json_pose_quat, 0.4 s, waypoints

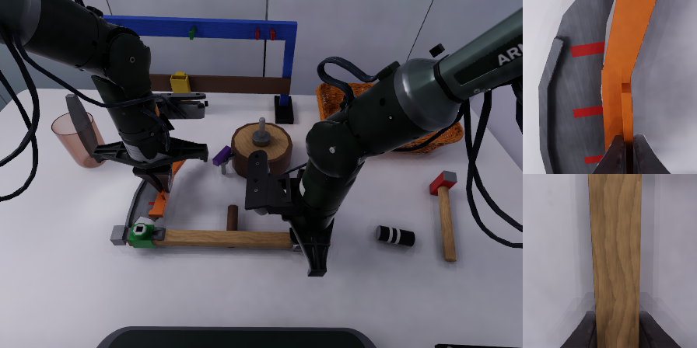R 203 -93 24, 4 6 -100, 100 0 4, 20. L 281 132 65, -1 -4 -100, 0 -100 4, 4. Camera -19 -18 439, 65 -3 -76, 0 -100 3
{"right": {"position": [0.203, -0.093, 0.024], "rotation": [0.010, -0.705, -0.708, -0.036], "gripper": 0.020}, "left": {"position": [0.281, 0.132, 0.065], "rotation": [0.021, 1.000, 0.001, -0.004], "gripper": 0.004}}

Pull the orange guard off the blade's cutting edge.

{"right": {"position": [0.193, -0.107, 0.022], "rotation": [0.013, -0.718, -0.696, -0.005], "gripper": 0.000}, "left": {"position": [0.287, 0.179, 0.056], "rotation": [0.008, 1.000, 0.002, 0.006], "gripper": 0.000}}
